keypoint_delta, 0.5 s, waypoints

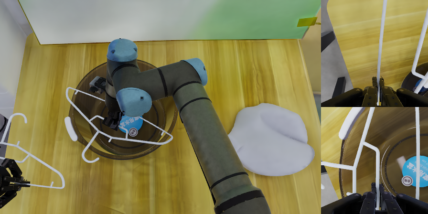R -135 923 318, -16 94 -30, 43 34 84, 6. L -379 879 127, 33 94 11, 15 -17 97, 5. Camera 1101, 1 92 38, 100 -1 0

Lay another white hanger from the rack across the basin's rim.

R501516500489491482507507518 L500500500499501495501500504
